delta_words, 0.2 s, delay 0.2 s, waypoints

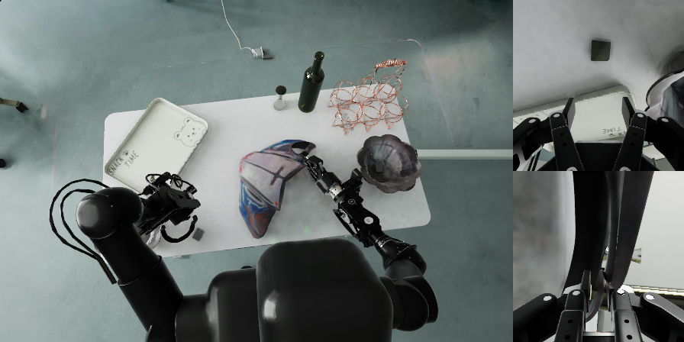R 167 1104 415, -53 23 82, -9 -97 21, 19. L -277 1040 237, -25 93 28, -76 0 -65, 60. Camera 1166, -1 95 31, 100 1 0

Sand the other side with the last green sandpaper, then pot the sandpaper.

R left 1 up 1 tipaway 0 close 19 L right 1 down 1 tipright 1 open 1
